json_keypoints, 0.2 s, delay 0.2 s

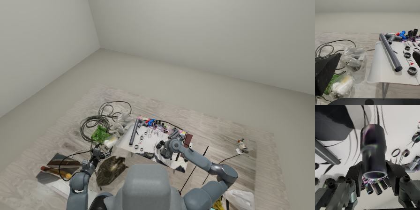R 506 -91 93, 49 29 -82, 15 90 41, 34. L 419 336 230, 93 -25 -26, -26 -97 0, 101. Camera -88 -18 1243, 68 -3 -74, 0 -100 3
{"right": {"points": [447.0, -126.5, 191.8, 501.6, -115.8, 82.1, 509.8, -66.8, 104.4]}, "left": {"points": [307.7, 366.3, 261.4, 403.6, 277.4, 230.2, 435.4, 394.5, 230.0]}}

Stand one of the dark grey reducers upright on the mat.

{"right": {"points": [401.4, -107.9, 197.5, 474.5, -90.3, 103.5, 469.2, -71.1, 105.1]}}
